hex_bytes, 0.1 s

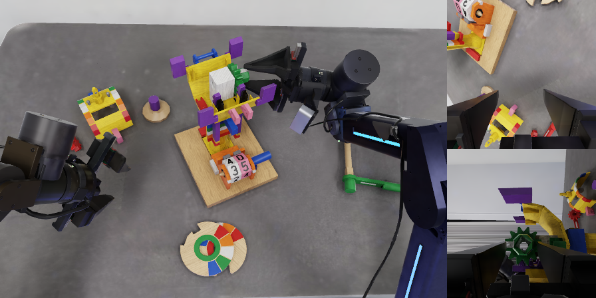R 56 462 431, -99 -7 8, -8 100 -2, 41. L -177 547 250, 33 86 39, -51 51 -69, 57. Camera 700, 2 86 51, 100 -2 0

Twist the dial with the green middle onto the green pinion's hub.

8008007BE80080080085088780585E7988507FF566
